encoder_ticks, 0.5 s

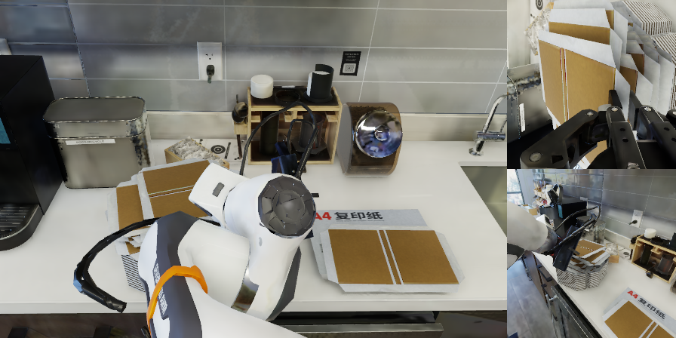R joints 35 -53 -70 -156 -32 160 -122, 467 -155 215, 67 26 -69, -65 -23 -72, 12. Camera -106 -212 777, 79 1 -62, 3 -100 2
2444,1439,1254,268,1686,3869,664,12

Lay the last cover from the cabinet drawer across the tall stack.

2445,1472,1225,244,1658,3892,659,0
